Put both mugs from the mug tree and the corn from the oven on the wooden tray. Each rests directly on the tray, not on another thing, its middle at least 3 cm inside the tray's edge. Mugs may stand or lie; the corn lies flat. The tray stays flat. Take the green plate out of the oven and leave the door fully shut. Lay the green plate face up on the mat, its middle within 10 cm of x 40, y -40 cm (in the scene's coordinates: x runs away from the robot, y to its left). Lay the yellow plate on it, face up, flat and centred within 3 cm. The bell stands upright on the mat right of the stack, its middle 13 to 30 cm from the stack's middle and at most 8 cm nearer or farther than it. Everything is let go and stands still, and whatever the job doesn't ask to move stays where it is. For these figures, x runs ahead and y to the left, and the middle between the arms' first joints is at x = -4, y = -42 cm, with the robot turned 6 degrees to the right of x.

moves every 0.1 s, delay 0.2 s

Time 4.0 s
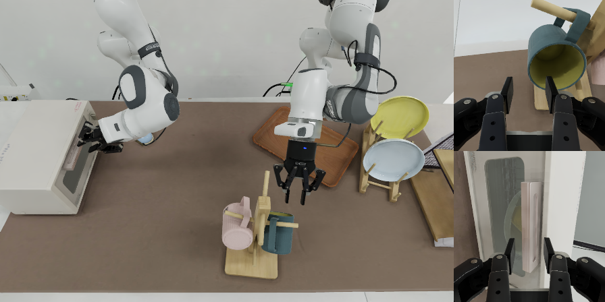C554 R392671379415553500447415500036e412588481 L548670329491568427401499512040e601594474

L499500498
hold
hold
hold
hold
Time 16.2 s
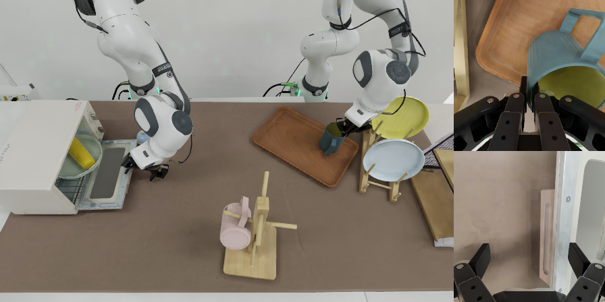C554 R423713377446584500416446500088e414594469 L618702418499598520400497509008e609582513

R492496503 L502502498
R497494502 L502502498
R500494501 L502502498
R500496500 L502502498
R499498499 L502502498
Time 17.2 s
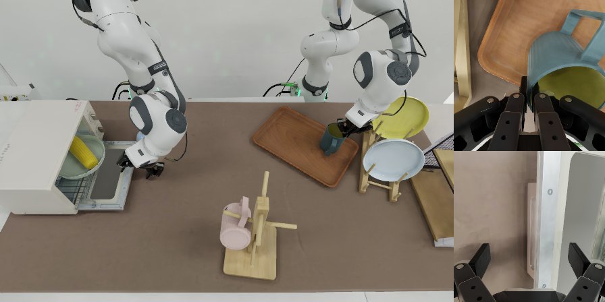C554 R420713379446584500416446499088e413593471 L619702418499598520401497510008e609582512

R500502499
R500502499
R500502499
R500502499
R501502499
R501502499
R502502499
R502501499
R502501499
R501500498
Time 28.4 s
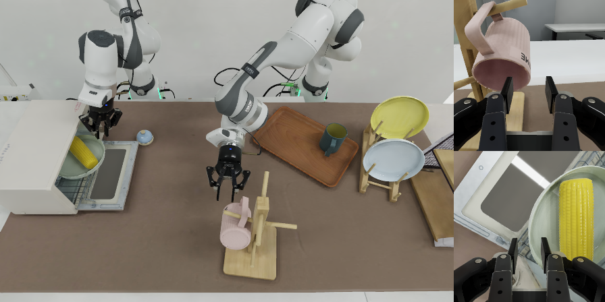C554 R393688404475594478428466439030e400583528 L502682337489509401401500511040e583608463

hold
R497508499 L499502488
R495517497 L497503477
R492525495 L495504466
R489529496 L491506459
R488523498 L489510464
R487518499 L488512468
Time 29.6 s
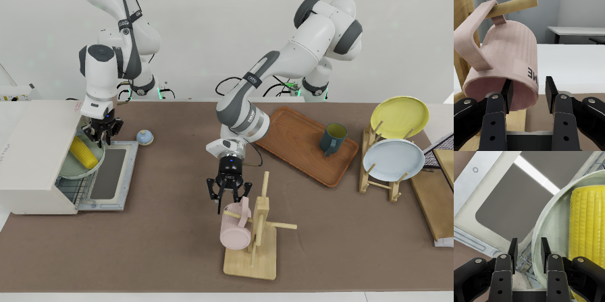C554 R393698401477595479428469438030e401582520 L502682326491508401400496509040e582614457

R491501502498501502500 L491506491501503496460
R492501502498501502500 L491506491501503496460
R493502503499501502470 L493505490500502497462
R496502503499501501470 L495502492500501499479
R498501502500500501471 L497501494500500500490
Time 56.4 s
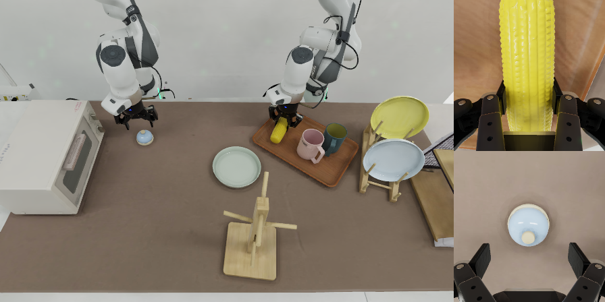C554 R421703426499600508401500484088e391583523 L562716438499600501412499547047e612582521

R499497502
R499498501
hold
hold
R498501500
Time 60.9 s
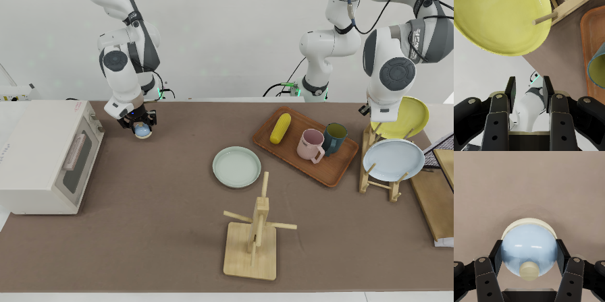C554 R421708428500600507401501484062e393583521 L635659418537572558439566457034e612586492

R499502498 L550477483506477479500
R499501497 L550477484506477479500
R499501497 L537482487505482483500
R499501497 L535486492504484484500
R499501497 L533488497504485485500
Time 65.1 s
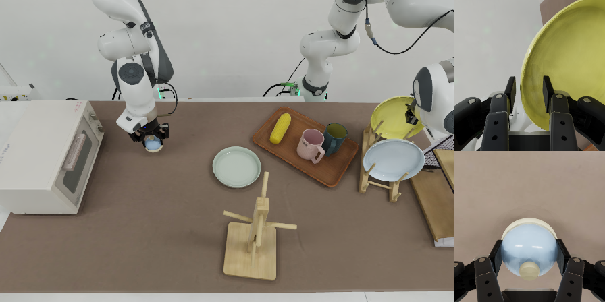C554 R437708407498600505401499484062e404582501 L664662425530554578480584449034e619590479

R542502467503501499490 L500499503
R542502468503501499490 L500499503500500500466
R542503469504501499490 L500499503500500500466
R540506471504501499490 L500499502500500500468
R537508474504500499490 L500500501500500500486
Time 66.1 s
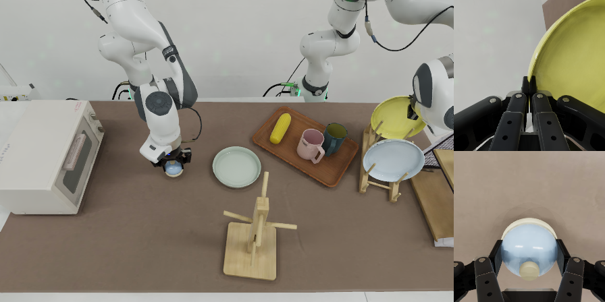C554 R456714385497600506401498483062e418590479 L665660427530554578481584449004e618589481

R512508502 L500460502
R512503503 L501446504
R511501503 L501437505
R511501503 L501444505
R511500503501501498526 L501445505
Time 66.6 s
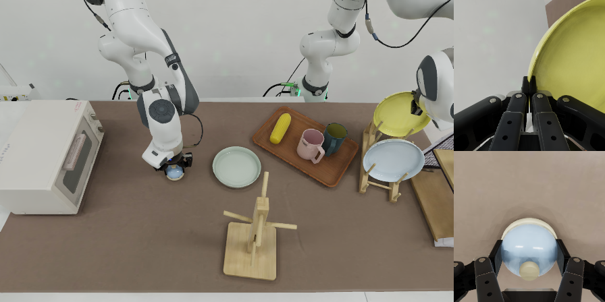C554 R456718385497600506401498483062e419592476 L665652427530556577481583447004e618589483

R511500503501501498526 L502445506503501501496
R511500503501501498526 L501452505504500501496
R510500502501501498521 L501449505503500501496
R506501502501500499507 L500446505503500501496
R503501501 L500451505503500501496
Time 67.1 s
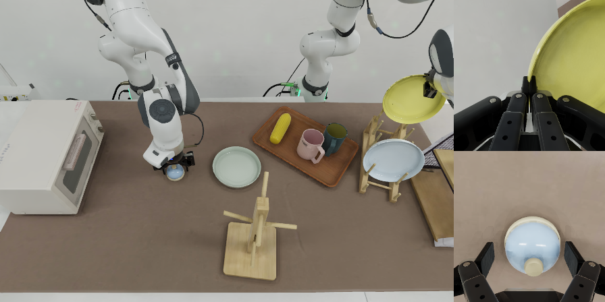C554 R458718386499600507401500484088e420592476 L666636429531557576481582446004e617587486

R500487499 L499463504503500502496
R499471497 L498475503503500502496
R499457497 L498483503504499502496
R498461500 L498486503504499501496
R496456502 L498487503504499501496
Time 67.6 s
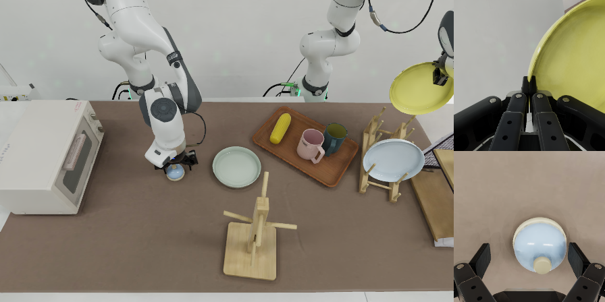C554 R460712384499600507401501484087e419591477 L666627429531557576481582446004e617587486

R494453504 L499489501503500501496
R493451504 L499493499
R493458504 L500497498
R492462504 L500500497
R491468504 L501501498
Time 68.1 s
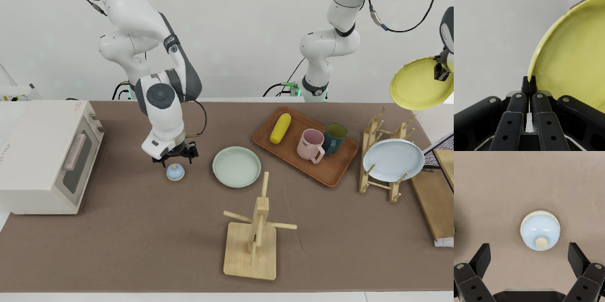C554 R461698383500600507401501483087e418589480 L666624431530556577480583448004e617587486

R491472504 L501501499
R490475504
R490478504
R490480504
R490482504
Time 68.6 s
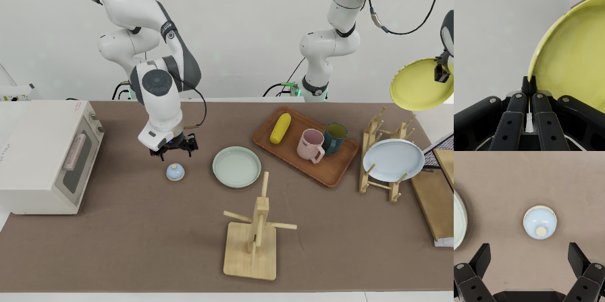C554 R462690382501600507401502483087e416588482 L666624430530555578480584449004e617588484

R489483505
R489483505
R489483505
R489486505
R489489505
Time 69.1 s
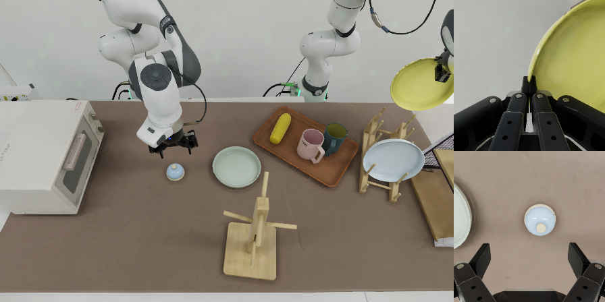C554 R462686382501600507401502483087e416588483 L666624430530555578480584449004e617588484

R488491505
R488493505
R489493504
R490495503
R493498502
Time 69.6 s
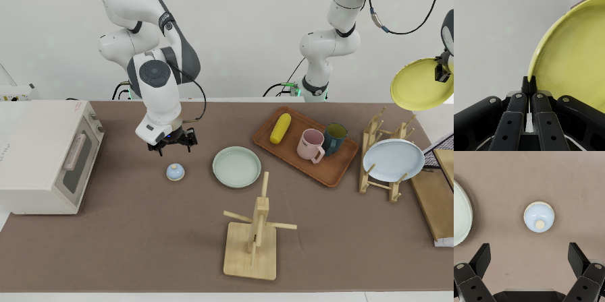C554 R461684383500600508401501484087e415587484 L666624430530555578480584449004e617588484

R496501502
R498503502
R500503502
R501502501 L500502501
L500502501
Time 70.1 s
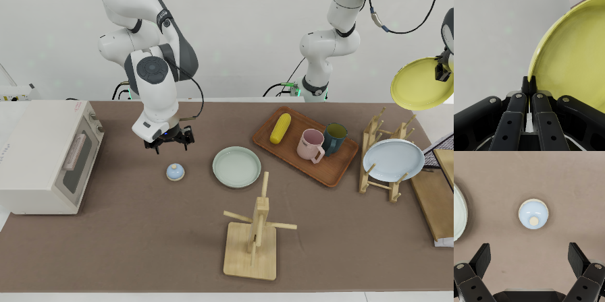C554 R459683383499600508401500484087e415587485 L666624430530555578480583448004e617588484

R502500499 L500502501
R502500499
R502500499
R502500499
hold
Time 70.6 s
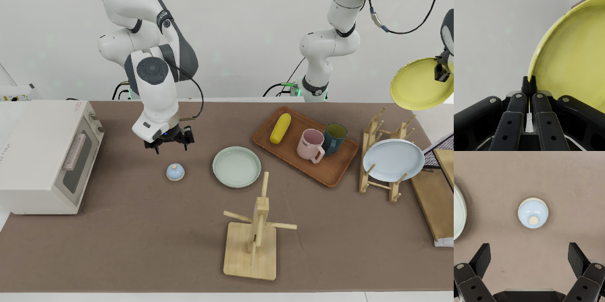C554 R459683384499600508401500484087e415587485 L666624430530555578480584449004e617588485

hold
hold
hold
hold
L486501495497502503496
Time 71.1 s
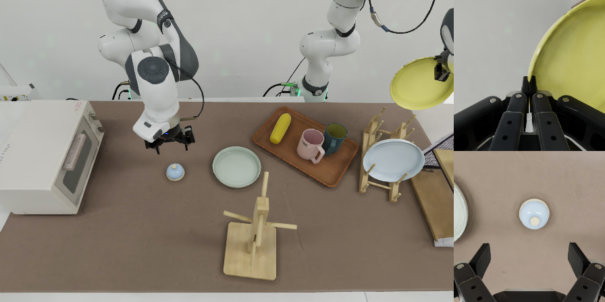C554 R460683383499600507401500484087e415587485 L666624430530555578480584449004e617587486

L471502491493505507496
L459502488491506510496
L450501486489508511496
L448500486488508511496
L448501486488507511496
L448503487487506511496
L448506487487506511496
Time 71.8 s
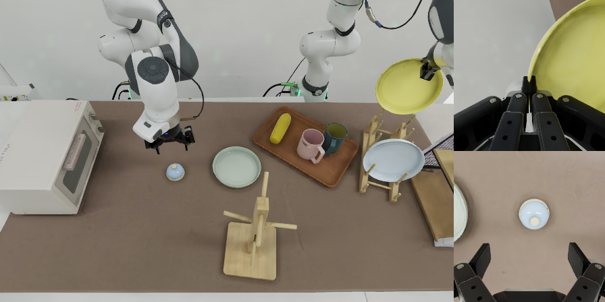C554 R459683383499600507401500484087e415587485 L650624426530567568463574443004e615586490

L449507487488506510496
L449511488488506510496
L448514488488505511496
L449516489488505511496
L450518490488505512496
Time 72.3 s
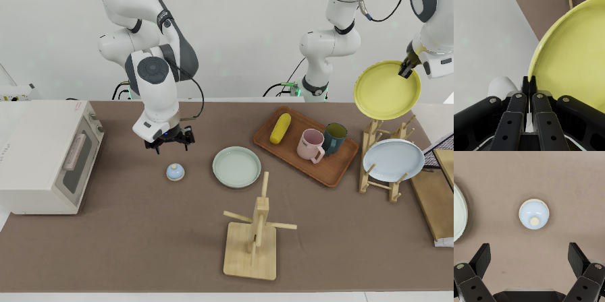C554 R459683383499600507401500484087e415587485 L633626421526580554447559439004e613584496

L450520490488505512496
L451521491488505512496
L452524492489505511496
L453527493489505511496
L454528494489505512496
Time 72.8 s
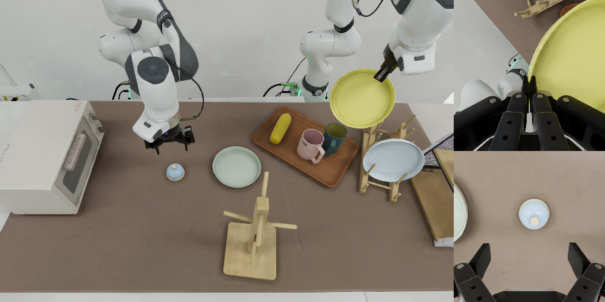C554 R459683383499600507401500484087e415587485 L615634416518591538432539438004e611583505

L454529494489505512496
L455529494489505513496
L456528495489506513496
L457527495489507513496
L457527494489507513496
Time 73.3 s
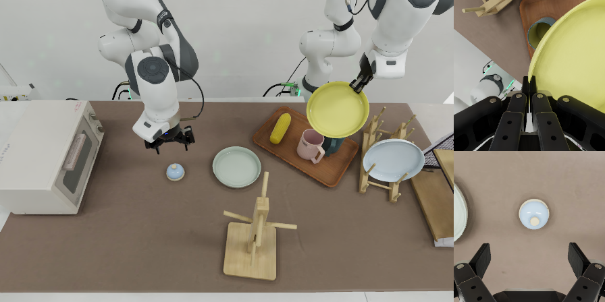C554 R459683383499600507401500484087e415587485 L602645412509596526424523439004e611582512

L457526494489507513496
L456526494489508513496
L455525494489508514496
L456524494489508514496
L456524494490507514496
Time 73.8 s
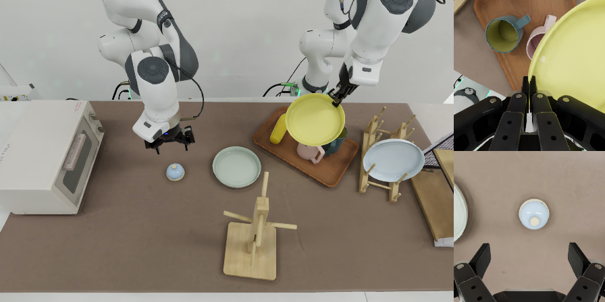C554 R459683383499600507401500484087e415587485 L588656409498599512416505446004e611582518

L456524494490507513496
L456522493490507513496
L455522493490507513496
L455522493490507513496
L456521493491506512496
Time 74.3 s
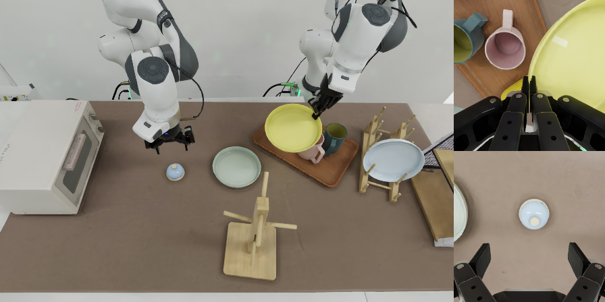C554 R459683383499600507401500484087e415587485 L574668405485599500412487455004e612582521

L456521492492505511496
L455521491494504510496
L455522489495504510496
L453524486496503508496
L452527484497502507496
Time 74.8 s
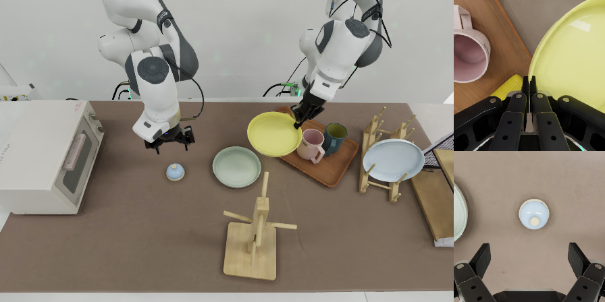C554 R459683383499600507401500484087e415587485 L561678404475596491410473464004e611582520

L451527483499502506496
L451529483500501506496
L451530482501500505496
L452529481501500505496
L454528482502499504496
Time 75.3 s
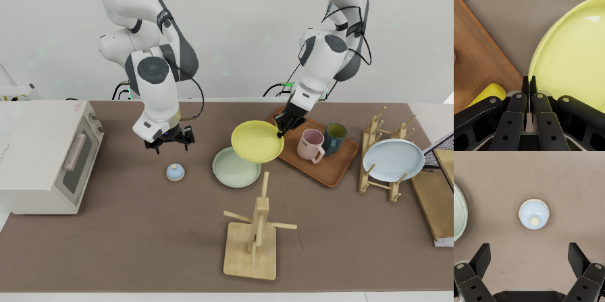C554 R459683383499600507401500484087e415587485 L548689402472595487410469469004e609582512

L458524482502498504496
L462521483503497504496
L470513484503496504496
L476511486503496504496
L480510487502496504496
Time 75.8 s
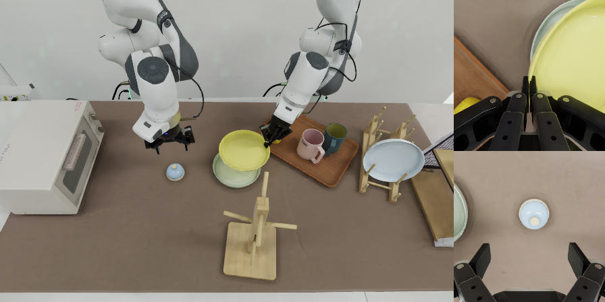C554 R459683383499600507401500484087e415587485 L539700400471595488409469471004e605584502

L482510489502496504496
L482509490502496504496
L482509491502496504496
L482509491502496504496
L482510492502496504496
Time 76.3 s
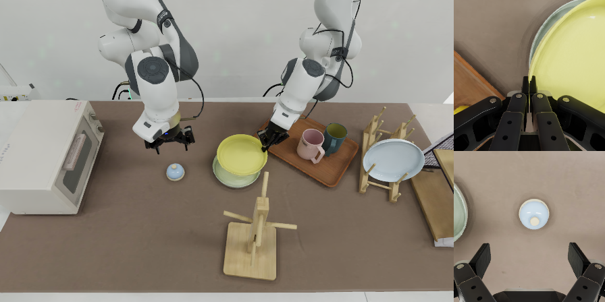C554 R459683383499600507401500484087e415587485 L538704399471595488410469471004e603585498

L482510492502496504496
L483507492502496504496
L484504493502497504496
L484501493502497504496
L484500493501497504496
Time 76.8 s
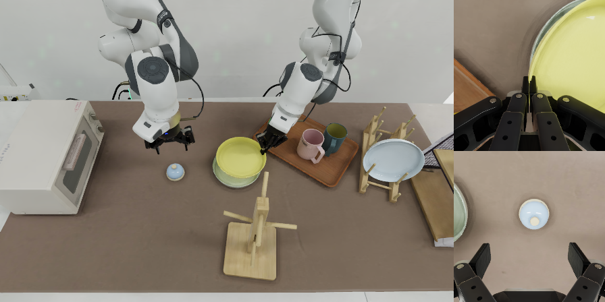C554 R459683383499600507401500484087e415587485 L537707398471595488410469470004e603585496

L484499493501497504496
L485500493501497504496
L487500493502498503496
L490501493501498502496
L494501494
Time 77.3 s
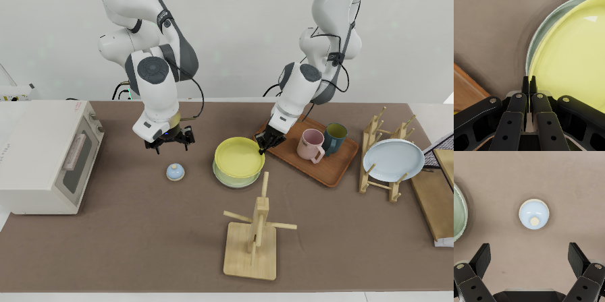C554 R459683383499600507401500484087e415587485 L535706398469594488411467469004e602585495

L497501496
L500500499
L501498500
L502498501
L502498501
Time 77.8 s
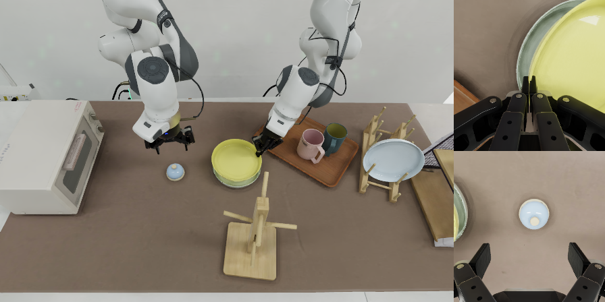C554 R459683383499600507401500484087e415587485 L533707396468594489412466468004e601586492

L502498502
L502498502
L502498502
L502498502
L502498502
L502498502
L503506501
L503514501
L503519501
L502521501
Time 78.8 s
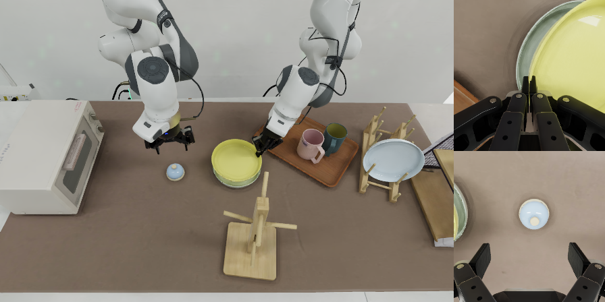C554 R459683383499600507401500484087e415587485 L533707396468594488412466467004e601586492

L500520500
L499517499
L498514499
L498511499
L498509499
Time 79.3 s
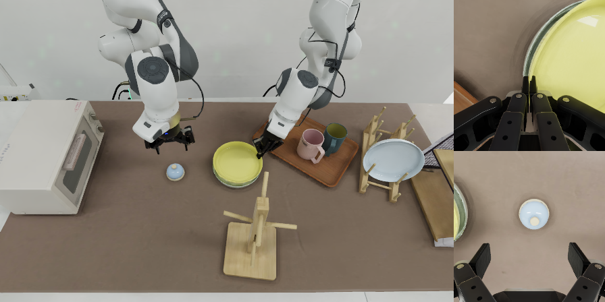C554 R459683383499600507401500484087e415587485 L534711397469594488412466466004e601587491

L498508499
L498508499501502501526
L499507499500502500526
L499505498500502500526
L499503498500502500512
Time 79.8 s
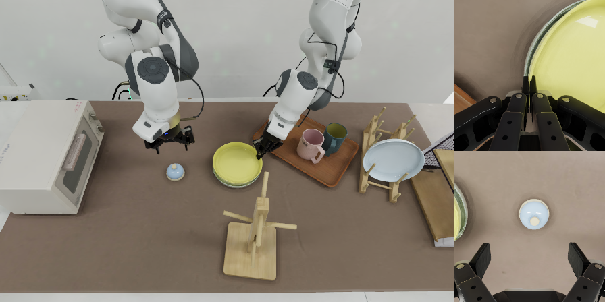C554 R459683383499600507401500484087e415587485 L534713397468594488412466466018e600587490

L506480501
L513457504
L520437507
L527422513
L533416516
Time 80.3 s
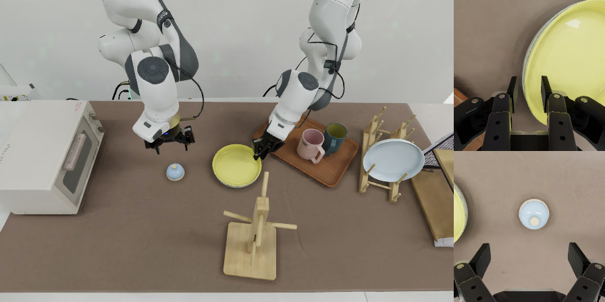C554 R459683383499600507401500484087e415587485 L534708396467594488412465468030e602586494

L536417519
L530442517
L523468513501500497500
L517489509501499496500
L515502507502499495500
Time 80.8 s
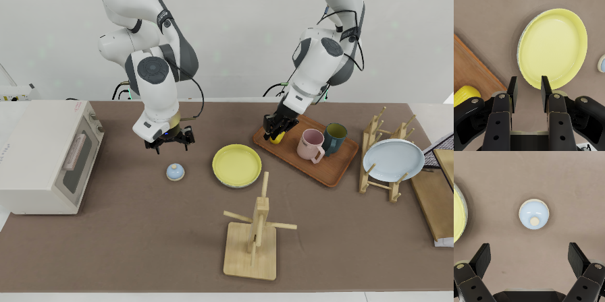C554 R459683383499600507401500484087e415587485 L541681399464593488413462469030e608582509

L514504507502499495500
L514503506502499495500
L511501505501499496500
L508499504501498498500
L504498504
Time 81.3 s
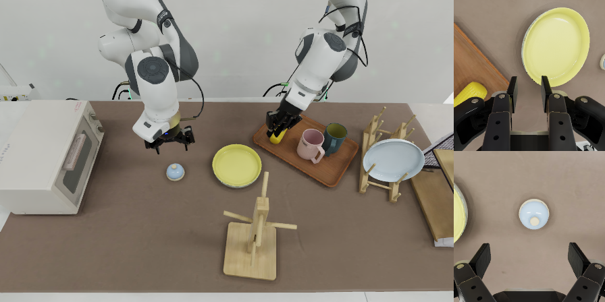C554 R459683383499600507401500484087e415587485 L544682399467594489412465469030e609582511

L502497504
L501497503
L500497503
L500498502
hold
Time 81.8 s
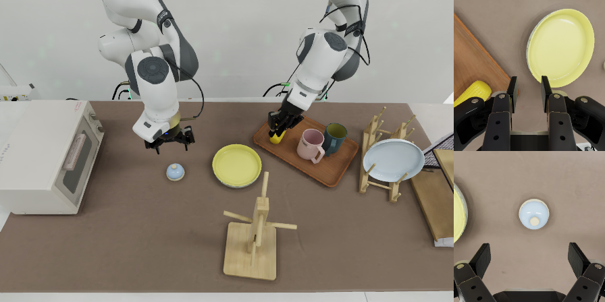C554 R459683383499600507401500484087e415587485 L544682400468594489412466467030e609582512

hold
hold
hold
hold
hold
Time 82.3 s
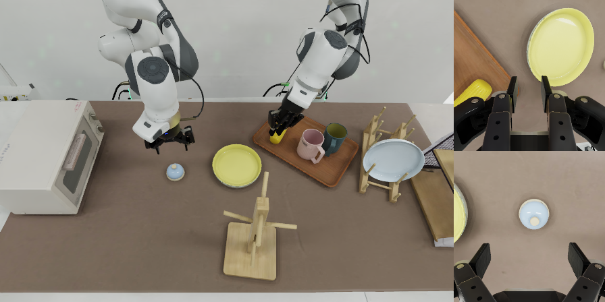C554 R459683383499600507401500484087e415587485 L544681400468594489412466467030e609582513

hold
hold
hold
hold
hold
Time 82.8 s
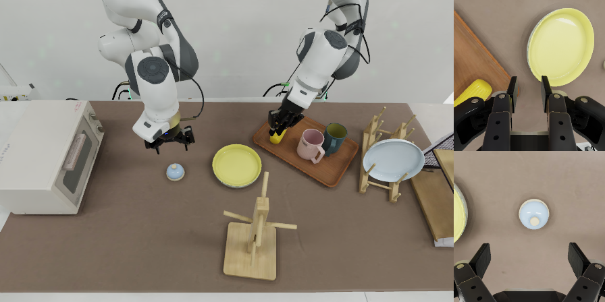C554 R459683383499600507401500484087e415587485 L544681400468594489412466467030e609582513

hold
hold
hold
hold
hold
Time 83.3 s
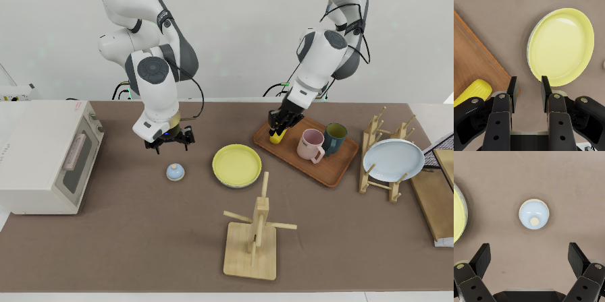C554 R459683383499600507401500484087e415587485 L544681400468594489412466467030e609582513

done
